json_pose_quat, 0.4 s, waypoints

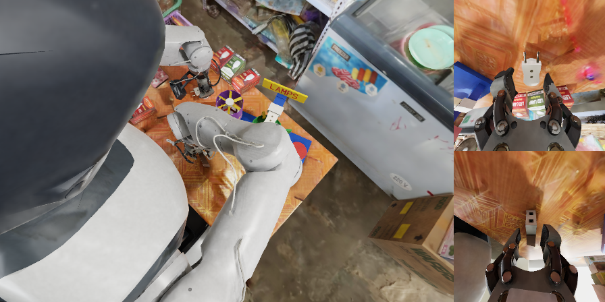R 236 60 39, -5 -12 -99, 95 -32 0, 42. L 429 250 50, 0 -1 -100, 31 95 -1, 54. Camera 128 -177 925, 20 19 -96, 71 -71 1
{"right": {"position": [0.236, 0.060, 0.039], "rotation": [0.037, 0.811, 0.582, -0.055], "gripper": 0.042}, "left": {"position": [0.429, 0.250, 0.050], "rotation": [0.002, -0.155, -0.988, 0.003], "gripper": 0.054}}

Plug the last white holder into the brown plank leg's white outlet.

{"right": {"position": [0.236, 0.059, 0.033], "gripper": 0.000}, "left": {"position": [0.430, 0.253, 0.045], "rotation": [0.002, -0.156, -0.988, 0.000], "gripper": 0.012}}
